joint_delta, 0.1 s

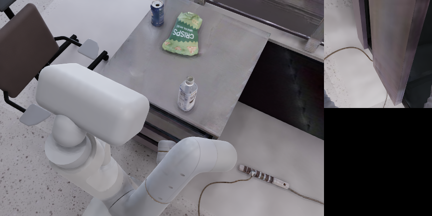R joints -22 38 63 142 -89 57 26, 327 -203 -388, 36 -24 -90, 93 -3 37, 150. Camera -32 -256 970, 37 20 -91, 48 -88 0

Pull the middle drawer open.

R523525465475500488472499
